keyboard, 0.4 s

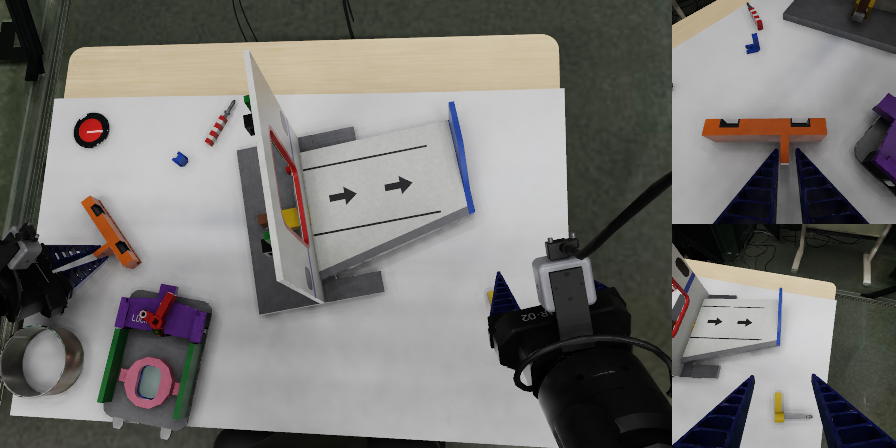R 119 655 85, -17 66 73, 97 0 22, 58. L -460 826 144, 60 65 47, 62 0 -78, 19. Camera 856, -13 97 21, 99 13 0

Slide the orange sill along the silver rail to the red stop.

L> d2 f3 w3 e1
